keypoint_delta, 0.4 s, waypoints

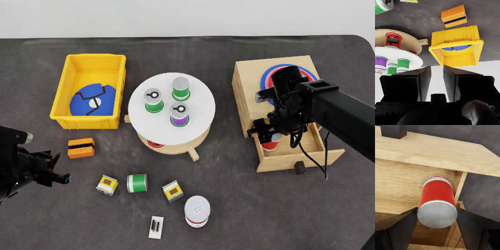R 216 670 371, -5 97 22, -96 1 -26, 49. L -276 532 248, 18 70 69, -97 0 26, 16. Camera 734, -1 86 51, 100 1 0

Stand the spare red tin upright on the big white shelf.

R496464479454499496538498518 L536496492498505498533481504
